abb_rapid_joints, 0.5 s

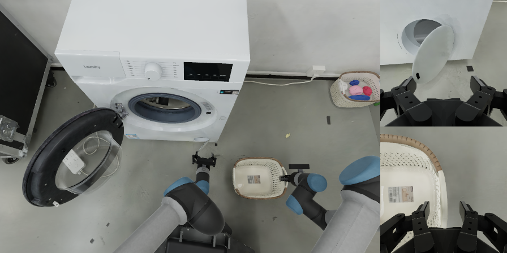R joints -218 -2 100 -195 -83 -41, 498 -439 171, 18 1 -98, 5 -100 0, 49. L joints -222 32 53 -222 -61 -24, 635 23 83, 80 -7 -59, -9 -100 0, 85. Camera 347 101 1374, 34 2 -94, 5 -100 0
T_ROB_R: MoveAbsJ [-218.5,-2.2,99.6,-194.8,-83.3,-41.0], vmax, fine, tool0;
T_ROB_R: g_MoveTo 48.5;
T_ROB_L: MoveAbsJ [-221.6,31.9,52.6,-221.9,-61.1,-23.7], vmax, fine, tool0;
T_ROB_L: g_MoveTo 84.9;

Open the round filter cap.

T_ROB_R: g_MoveTo 48.3;
T_ROB_L: MoveAbsJ [-225.7,23.5,64.7,-215.4,-62.4,-31.4], vmax, fine, tool0;
T_ROB_L: g_MoveTo 38.0;
